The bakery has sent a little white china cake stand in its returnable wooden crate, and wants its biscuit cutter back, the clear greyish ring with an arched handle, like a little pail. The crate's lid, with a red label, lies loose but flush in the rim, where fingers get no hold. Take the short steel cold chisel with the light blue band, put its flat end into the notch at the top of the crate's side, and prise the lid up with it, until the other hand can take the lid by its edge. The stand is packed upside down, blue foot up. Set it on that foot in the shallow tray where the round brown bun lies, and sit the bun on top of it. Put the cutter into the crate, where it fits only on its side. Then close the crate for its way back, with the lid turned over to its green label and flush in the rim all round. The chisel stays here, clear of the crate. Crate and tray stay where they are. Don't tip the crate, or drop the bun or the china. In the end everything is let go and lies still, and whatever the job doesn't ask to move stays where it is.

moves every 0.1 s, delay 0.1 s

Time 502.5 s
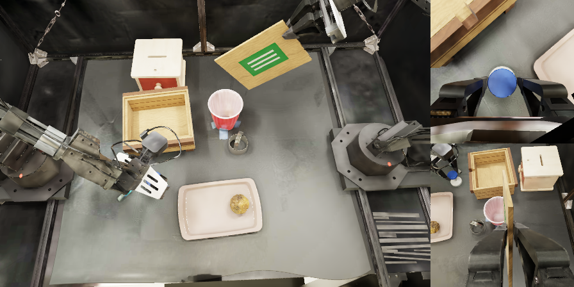C564 R532623369421561496496502600005 L455697311521593530416502554044

L501500502
L501500502
hold
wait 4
L500500500500499500520
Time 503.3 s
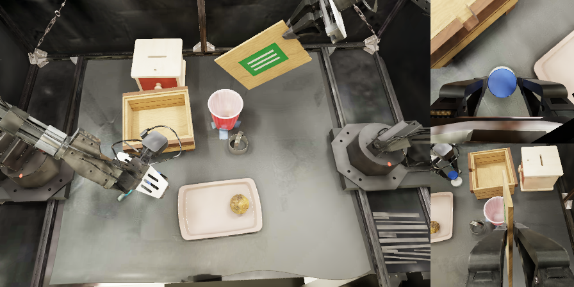C564 R532623369421561496496502600005 L455697311521593530416502554044

L500500500500499500520
L500499500500500500514
hold
L500499498
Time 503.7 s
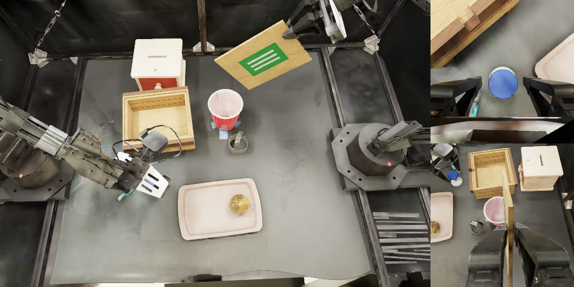C564 R532623369421561496496502600005 L455698312521593531415501553062

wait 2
L501487498
L501476497
L508465495501500498500
L515459492502500497500
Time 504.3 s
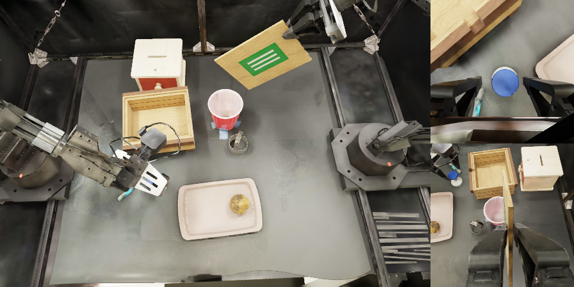C564 R532623369421561496496502600005 L455694312519593532415500552062

L527468495504500496496
L537478499506500495500
L542487502507499495500
L543491506509498495495
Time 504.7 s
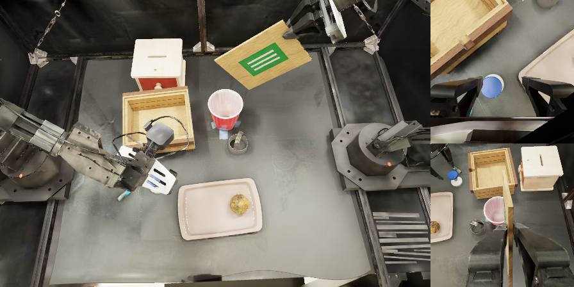C564 R532623369421561496496502600005 L463684311523590537414500552059

L544492508509497494495
L545492510510497493500
L531493507507498495500
L530494509507498495495
